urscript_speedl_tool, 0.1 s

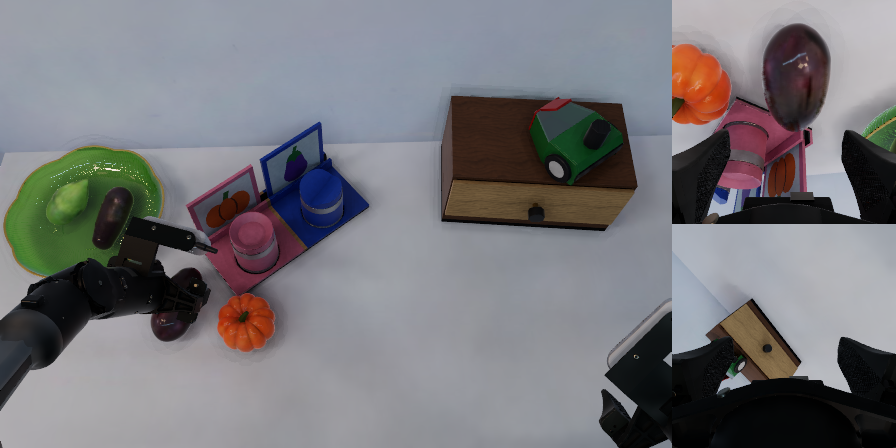R 323 660 193, 9 75 66, -63 56 -54, 96. L -238 760 337, 18 89 43, -95 3 32, 86. Camera 855, -2 87 49, 100 2 0

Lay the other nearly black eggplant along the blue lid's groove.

speedl(in_tool([0.000, 0.000, 0.000, 0.00, 0.00, 0.00]), a=5) # right
rq_move(6) # right
speedl(in_tool([0.010, 0.002, 0.005, -0.05, -0.03, 0.04]), a=5) # left
rq_move(37) # left
